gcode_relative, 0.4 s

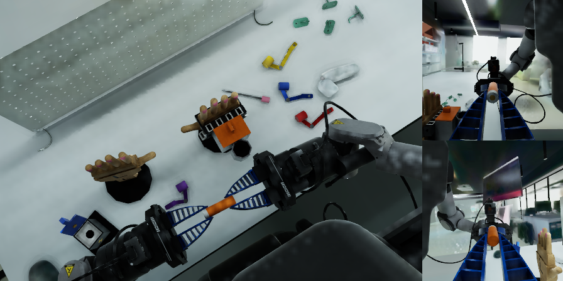R 200 -46 287, 10 94 34, 99 -8 -6, 18. L 205 14 289, -6 -95 29, -99 8 7, 18. Camera 189 9 1055, 17 -10 -98, -53 -85 0

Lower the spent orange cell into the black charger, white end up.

T1 G91 G1 X0.0 Y0.0 Z0.4 A0.0 B0.0 C0.0 S67.6
T2 G91 G1 X0.0 Y0.0 Z0.0 A0.0 B0.0 C0.0 S9.3
